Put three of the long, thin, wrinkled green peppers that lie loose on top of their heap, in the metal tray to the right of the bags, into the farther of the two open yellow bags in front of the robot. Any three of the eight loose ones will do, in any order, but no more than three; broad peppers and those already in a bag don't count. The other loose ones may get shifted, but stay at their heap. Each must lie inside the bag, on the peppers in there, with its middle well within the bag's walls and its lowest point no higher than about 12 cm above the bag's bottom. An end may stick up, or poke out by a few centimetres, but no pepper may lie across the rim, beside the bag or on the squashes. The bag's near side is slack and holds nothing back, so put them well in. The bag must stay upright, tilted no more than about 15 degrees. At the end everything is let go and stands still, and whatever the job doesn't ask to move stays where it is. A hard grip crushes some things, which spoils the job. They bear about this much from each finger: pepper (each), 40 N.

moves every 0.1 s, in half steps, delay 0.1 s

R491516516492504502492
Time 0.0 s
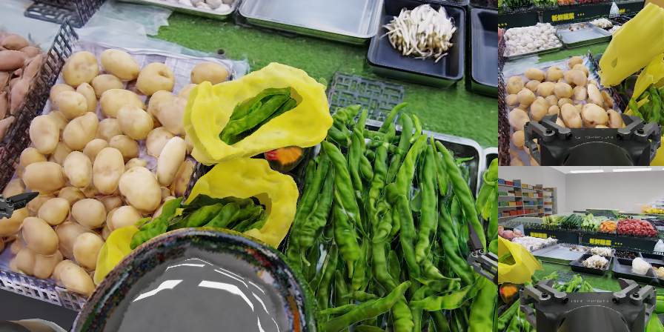C558 R600690345498524597600497503102e577703191 L402697368549560563579499439102e368662231

R480534531486508503492
R464538543484506503485e556492531
R461542546482508504489e589468529
R461546546480508502484
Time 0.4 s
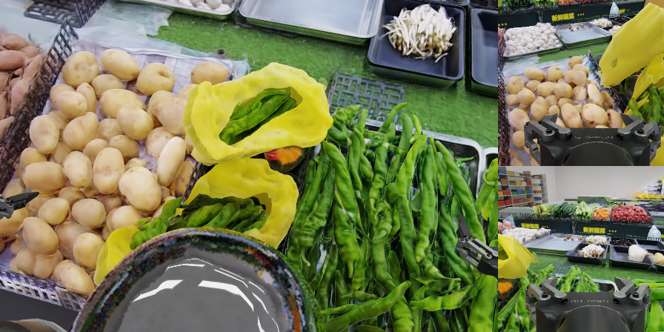C558 R598697351504533594600500495090e584702196 L402697368549560563579499439102e368662231

R459548544480506502489
R461546546480506502484e611450574
R465548545480508502489e602456590
R469548546480508500484
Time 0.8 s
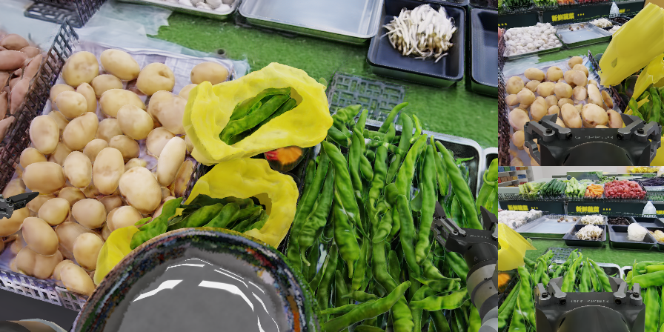C558 R591706360510547588599502488072e604695208 L402697368549560563579499439102e368662231

R467546546480508502489
R468544550480508504482e545498617
R473544551480508502487e535498619
R481544551480510500487
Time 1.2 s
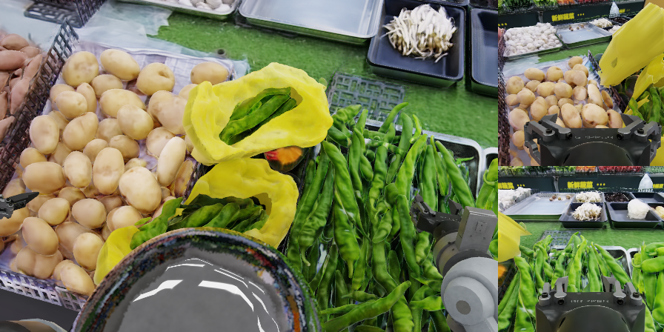C558 R585717368514560579598503480054e614694230 L402697368549560563579499439102e368662231

R479542552480510502493
R483524535488506503500e506496574
R492520530490506502500
R498524529486508501500
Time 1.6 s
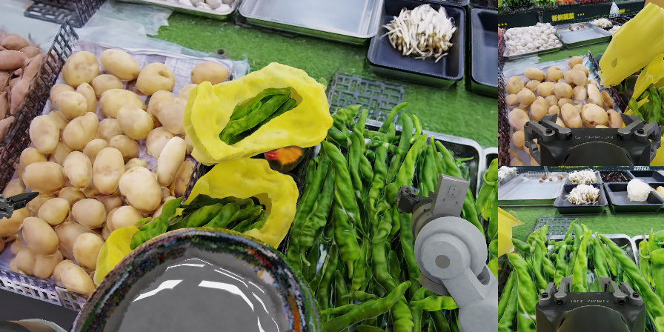C558 R582724376518569570597502474044e615695249 L402697368549560563579499439102e368662231

R492526530486508503500e498494566
R495518526490506502500e509478551
R502514520492504500500
R502512516494504501500
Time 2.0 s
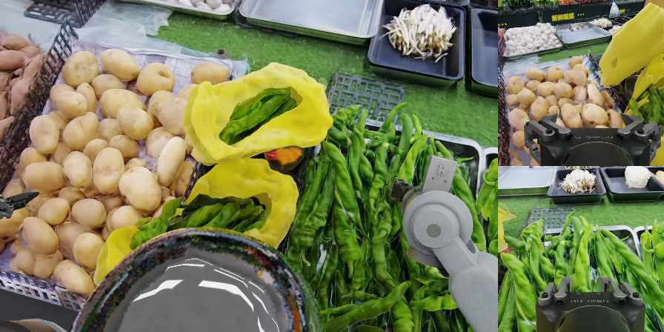C558 R581728381520575563595501469044e615694260 L402697368549560563579499439102e368662231

R499512513494504501500e510476528
R499512513494504501500e517466531
R507508513494502499500
R505510511494502499500
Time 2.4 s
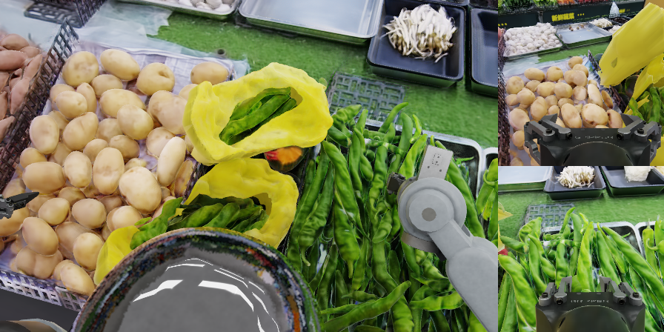C558 R581730384520578559594501467044e616691266 L402697368549560563579499439102e368662231

R500508508
R497506505e512474516
Re515472511
R508500500
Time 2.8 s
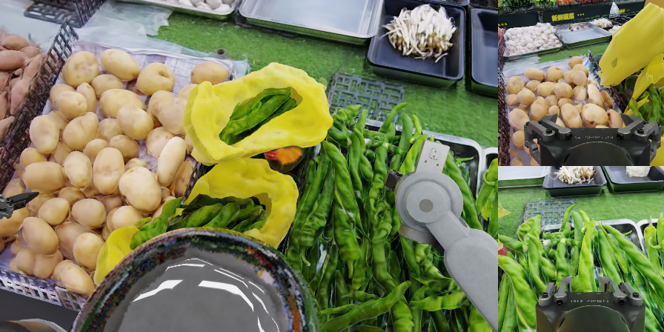C558 R581732385520579558594501466044e617689268 L402697368549560563579499439102e368662231

hold
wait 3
R505520511
R507538523
R508550525e502488520
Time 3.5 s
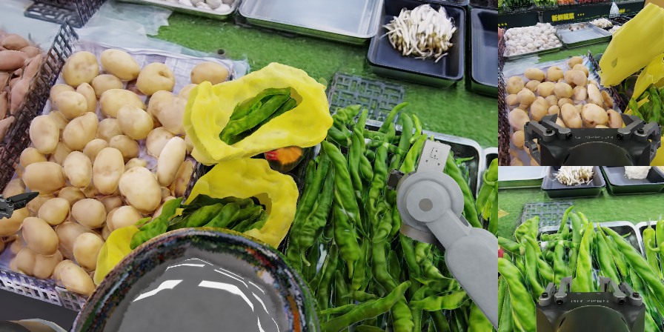C558 R582734387521579558594500466044e618687269 L402697368549560563579499439102e368662231

R507550523498502500500e505478521
R515536521
R510532518
R503530516
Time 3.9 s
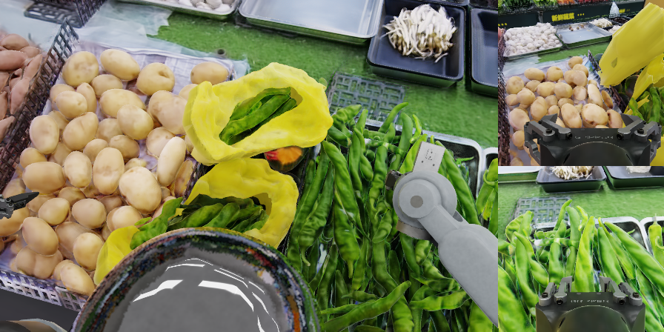C558 R584742391521579557594500465044e618686272 L402697368549560563579499439102e368662231

R503532514e504482518
R502522508498500500492e507480513
R505506503498500498492
R502498502500500500484
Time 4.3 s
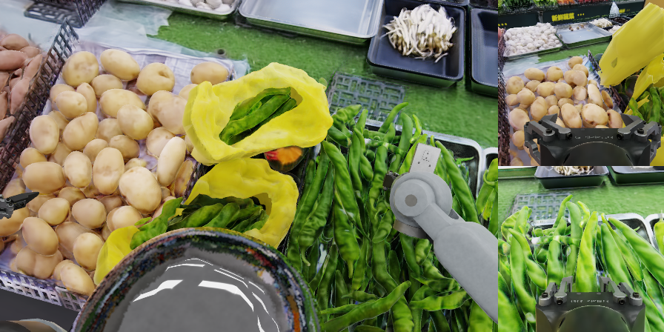C558 R584747394521579557594500465040e618684274 L402697368549560563579499439102e368662231

R498500500500500500484
R498500500500500500484
R498500500500500500484
R498500500500500500484
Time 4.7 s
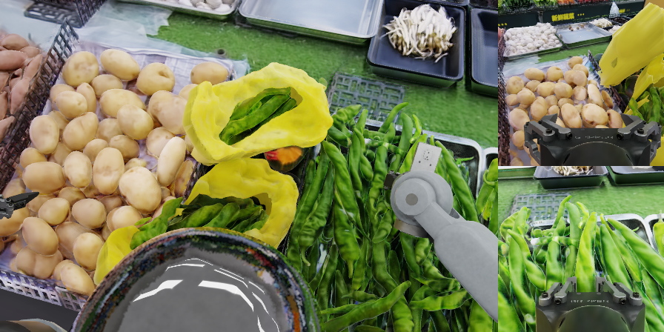C558 R584747394521579557594500465028e618684274 L402697368549560563579499439102e368662231

R498500500500500500484
R498500500500500500492
R498498500500500500492
R499476496500500500492
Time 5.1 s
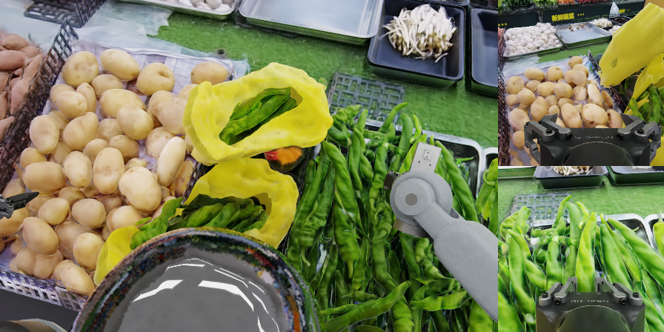C558 R584747394522579557594499465027e618684274 L402697368549560563579499439102e368662231

R500454492
R494426491502498502490
R486412491503496503490e523452501
R465404491502492508490e523444509
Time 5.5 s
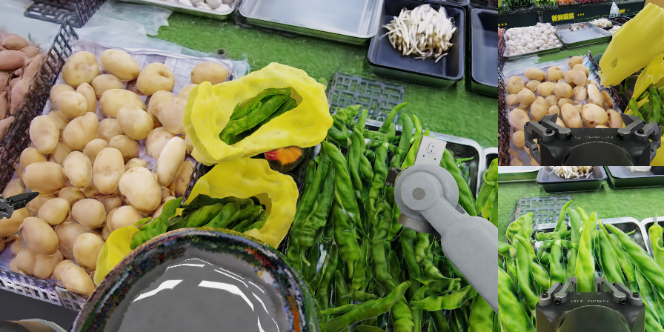C558 R583738391520580556594501466027e619681274 L402697368549560563579499439102e368662231

R457400489500492508490
R446402489500490508490
R443402492502490510490
R441402493503488512490e513442520
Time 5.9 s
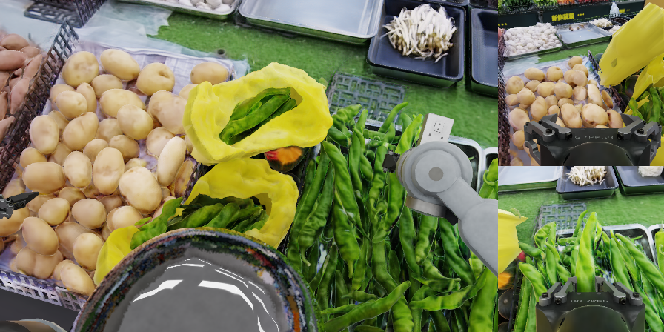C558 R573720388511582556595507471027e622672277 L402697368549560563579499439102e368662231

R443402490503488512490e513432520
R453402490502492508490
R451410491500492508490
R454422496502492508490
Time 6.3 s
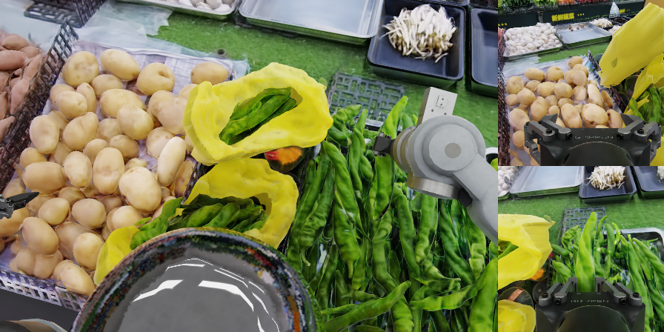C558 R562703386500583555596515477027e624662281 L402697368549560563579499439102e368662231

R465436498503494505490e507444511
R481466498e507454503
R500486500
R504500499
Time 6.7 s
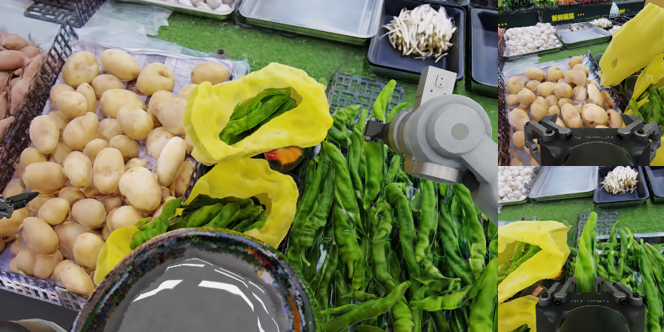C558 R555693385495583556596518481027e624654284 L402697368549560563579499439102e368662231

hold
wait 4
R473500500497496507490
R447500500496492511490
R431498501497490513490
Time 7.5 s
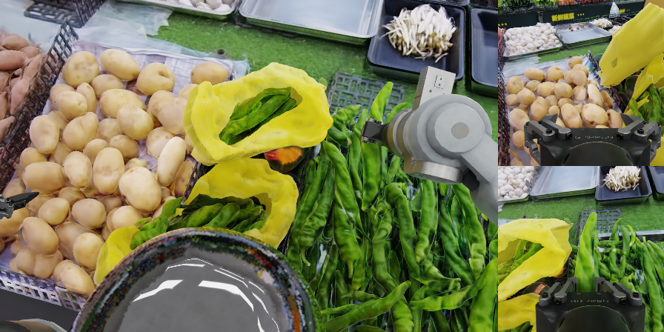C558 R552693385492583555596521482027e624654284 L402697368549560563579499439102e368662231

R427498502495490515490e491474525
R427500502495490515490e491472525
R435500502495492513490
R429502502495492513490
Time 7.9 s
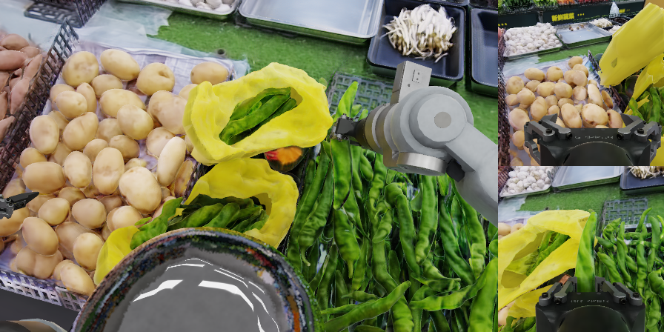C558 R538692385479583551595530489027e621651290 L402697368549560563579499439102e368662231

R427502502495492513490
R423506505495490515490
R426506508495490515490
R432510517493492514490
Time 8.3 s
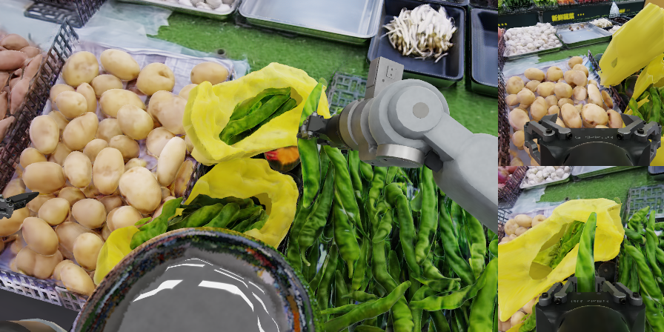C558 R523693385468582547592540493027e617653296 L402697368549560563579499439102e368662231

R434514527491494514490
R446522543490496512490
R456530553492498508490
R475536561491502506490
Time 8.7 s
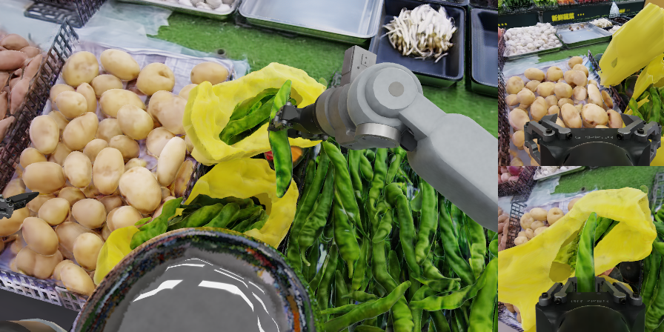C558 R511695391459581541588547495027e611656304 L402697368549560563579499439102e368662231

R483538563491504504490
R494538567492506502490
R494538567492504500490e453524537
R498538566492504500490e449524536
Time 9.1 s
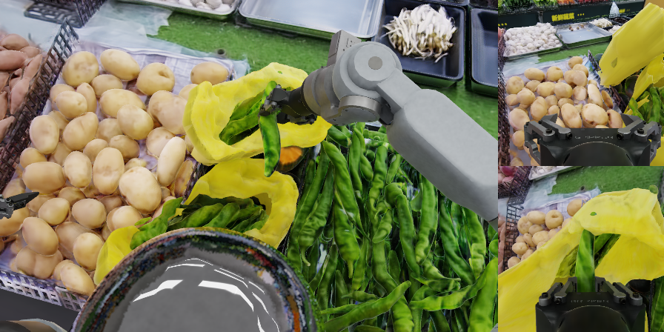C558 R507702404458582538587549491027e602658312 L402697368549560563579499439102e368662231

R496536566492506502490
R496536566492506502490
R496540564494506501490
R494552557498510498490
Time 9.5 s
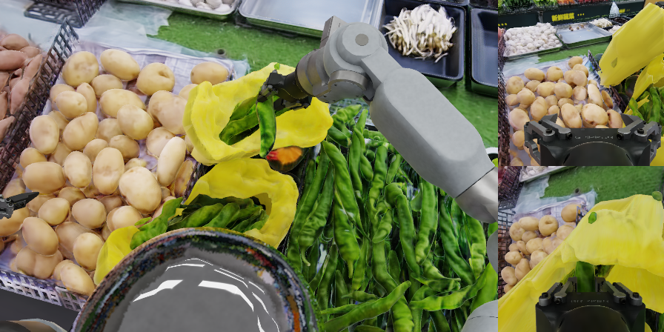C558 R506709417458584535586549486027e593661319 L402697368549560563579499439102e368662231

R492560549499514496490
R487570532503518493490
R487570523506520492490
R485548505503510495490
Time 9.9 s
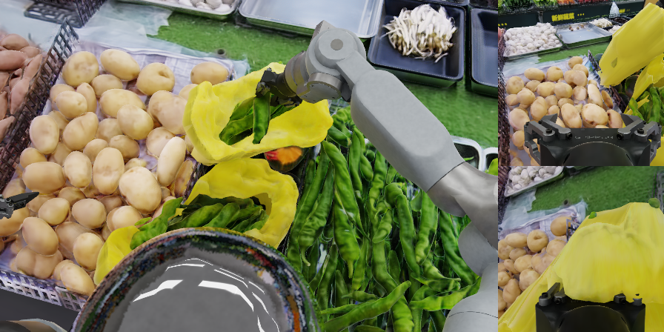C558 R506720427466584542586546477027e586664322 L402697368549560563579499439102e368662231

R484540500503508495490
R490538508507512494490e489504505
R484548502505510495490e487506505
R488534501503506495490
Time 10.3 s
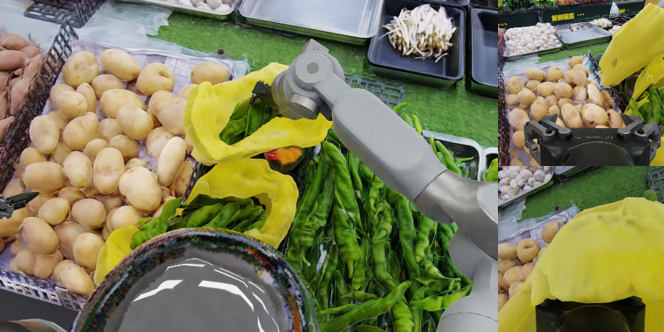C558 R504728428473584548585544471027e583667322 L402697368549560563579499439102e368662231

R490524500502504498490
R492524502502504498490
R492522502502504498490
R492520502502504498490
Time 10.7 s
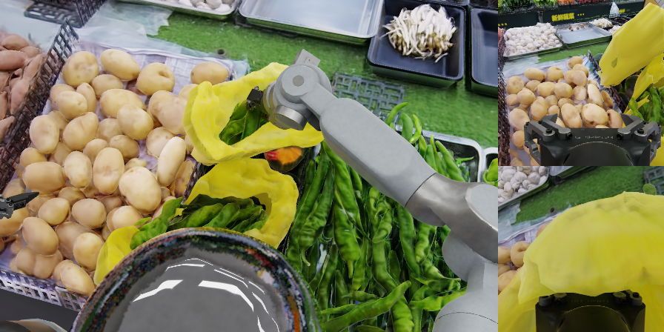C558 R503732429476583550585543469027e581669323 L402697368549560563579499439102e368662231

R494520501502504498490
R496520501502504498490
R496520501502504498490
R494514499
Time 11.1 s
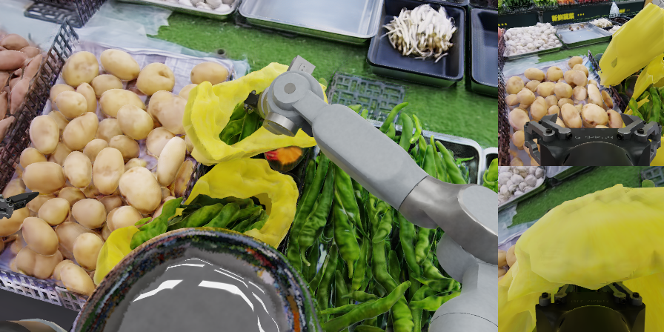C558 R503735430479583552584542467027e580670323 L402697368549560563579499439102e368662231

R496508499
R498504500
R500504500
R498504498
R498504498
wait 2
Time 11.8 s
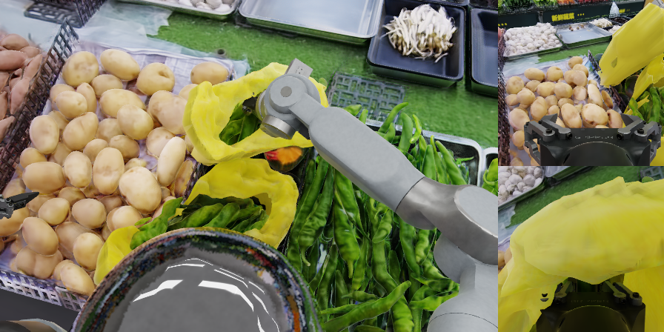C558 R502736430480583552584542466027e579671323 L402697368549560563579499439102e368662231

hold
R500500500500502500516
R500500500500502500516
R500500500500500500513
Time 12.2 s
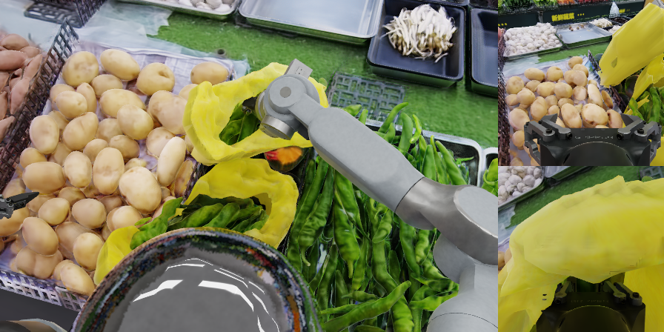C558 R502737430480583553584542466033e579671323 L402697368549560563579499439102e368662231

hold
hold
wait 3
R504478483
R509456465
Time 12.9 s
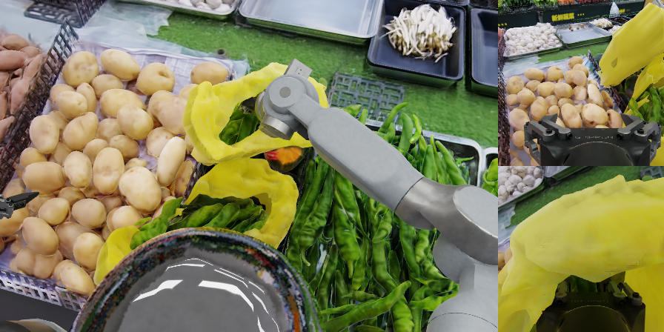C558 R502736429480583552584542466042e580671323 L402697368549560563579499439102e368662231

R511424446
R510406436
R511398430
R510396426
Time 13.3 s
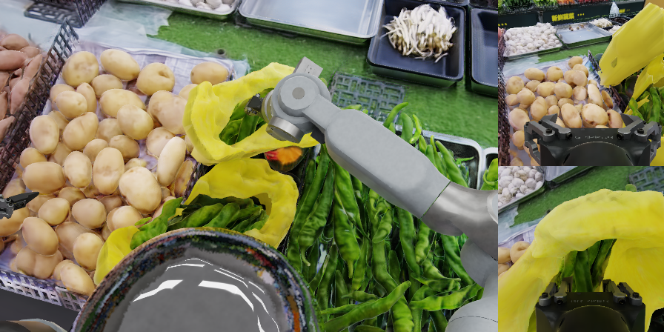C558 R505723418481583552584541465042e589667319 L402697368549560563579499439102e368662231

R517402429504496499500
R522408432503494497500
R536434443505492495500
R543450455507492494500
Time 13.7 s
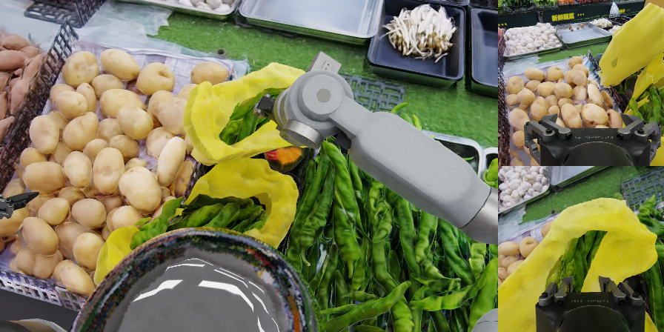C558 R510706404481583552586540468042e599661314 L402697368549560563579499439102e368662231

R557474461506490490500
R560480464508486488500
R565488469508486488500
R567490471508486488500
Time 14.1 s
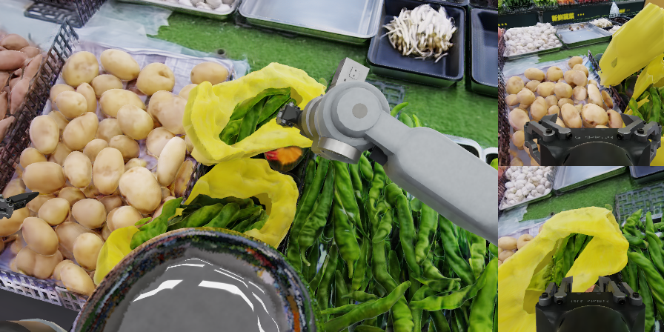C558 R521701396482582554591535477042e609658305 L402697368549560563579499439102e368662231

R567496471510486488500
R567498471509486486500
R564512467507486486500e545480435
R563520470507484486500e542482431
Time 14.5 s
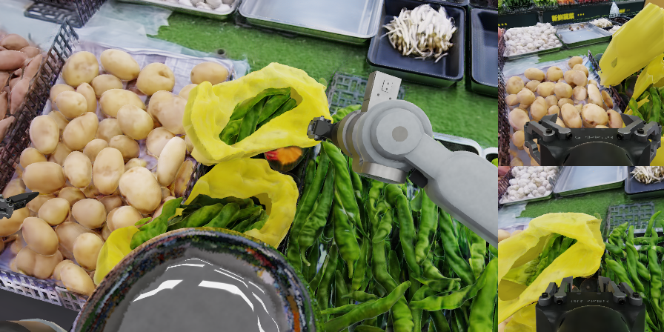C558 R534700391484580558595528488042e618656293 L402697368549560563579499439102e368662231

R561534472509484484500
R554544474509484484500
R539564471505484485500
R532570477505486487500
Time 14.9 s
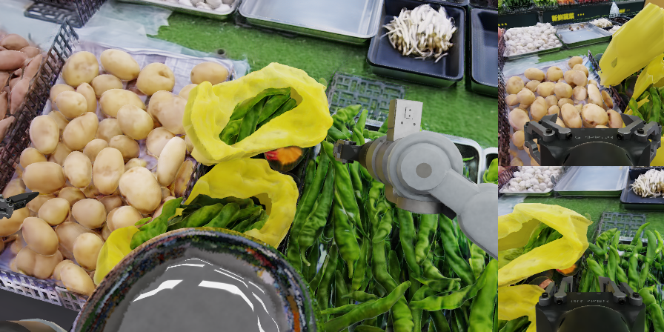C558 R546707387486577562599517502042e625655281 L402697368549560563579499439102e368662231

R520576479504486489500e513502466
R516576480504488489500e508498474
R510544488503494493500
R506540488501494496500
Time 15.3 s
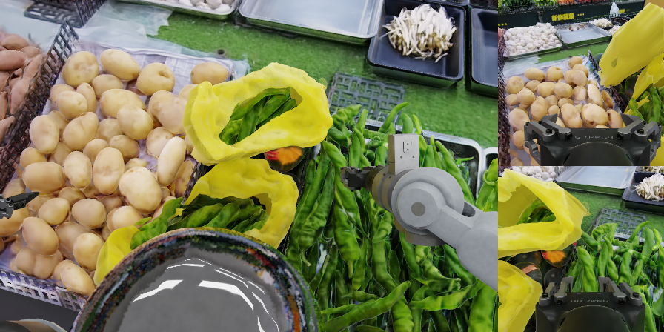C558 R550720384487576564599508511042e627657274 L402697368549560563579499439102e368662231

R507540494505492493500
R510548488501494494500e503492493
R508532492e504484499
R510520498501496496500
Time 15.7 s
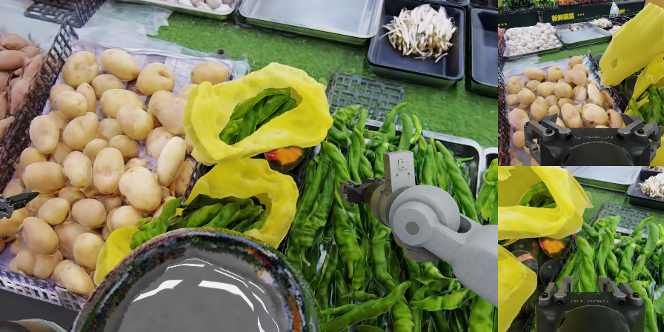C558 R551727382486575564599505516042e628657273 L402697368549560563579499439102e368662231

R508518500503496495500
R507520496
R507520496502498498500
R506518499e500486502
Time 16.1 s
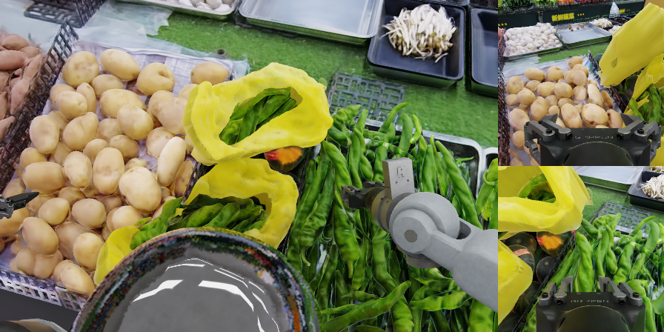C558 R552731382486574565598502518042e628656272 L402697368549560563579499439102e368662231

R505518497500498498500e501482506
R506514499
R504510501
R502506500
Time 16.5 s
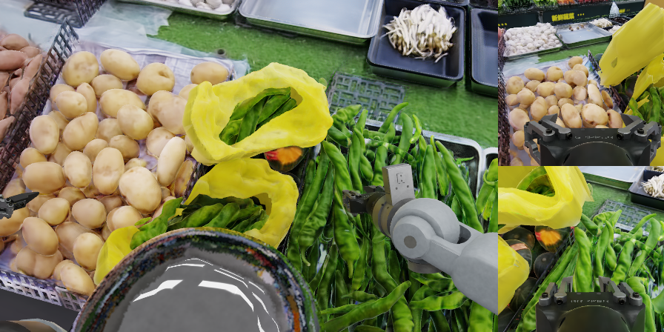C558 R553734381486575565598500520042e628655272 L402697368549560563579499439102e368662231

hold
hold
hold
R495520513502498500500
R491538525
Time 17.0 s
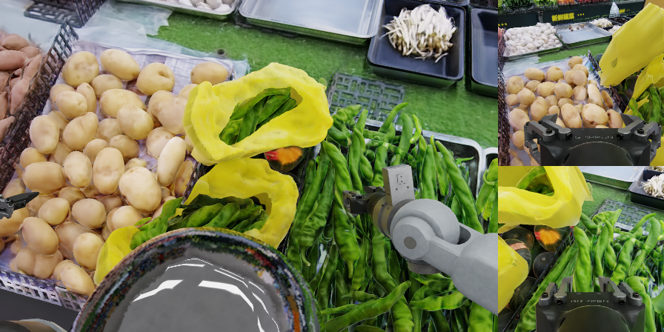C558 R553735382486574566598500520042e628655273 L402697368549560563579499439102e368662231

R492548526
R494546528
R495538524
R496534519
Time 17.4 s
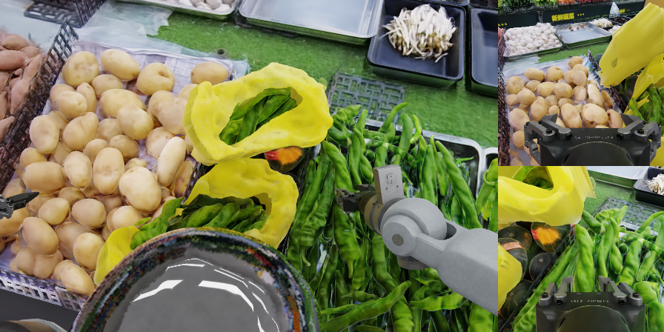C558 R552743387486574566598500521042e626659278 L402697368549560563579499439102e368662231

R496530519
R498530519
R498518511500500500492
R501508504500500500492
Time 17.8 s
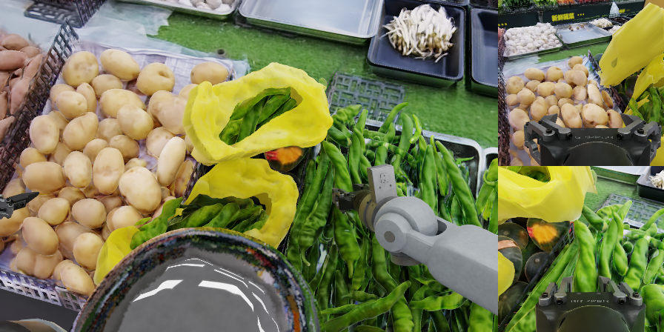C558 R551748391486574566598500521041e624661282 L402697368549560563579499439102e368662231

R500502502500500500484
R500500500500500500484
R500500500500500500484
R500500500500500500484
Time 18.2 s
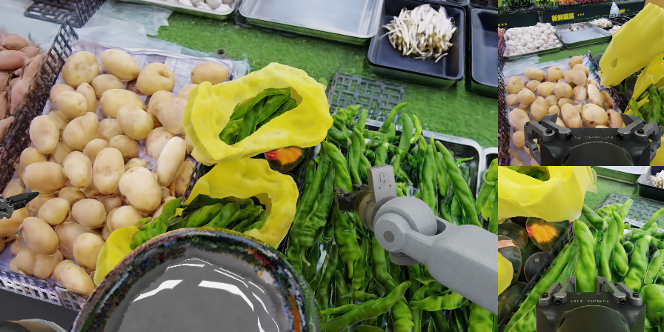C558 R551749391486574566598500521031e623662282 L402697368549560563579499439102e368662231

R500500500500500500484
R500500500500500500492
R500500500500500500492
R499476496500500500492
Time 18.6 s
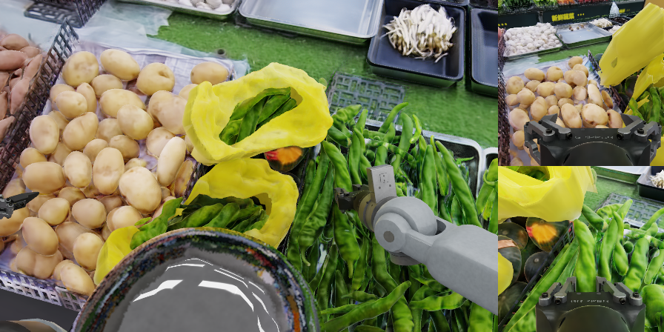C558 R551749391486574566598500521030e624661282 L402697368549560563579499439102e368662231

R500450492
R500416492498502502490
R503398493497504505490
R503382497496506509490
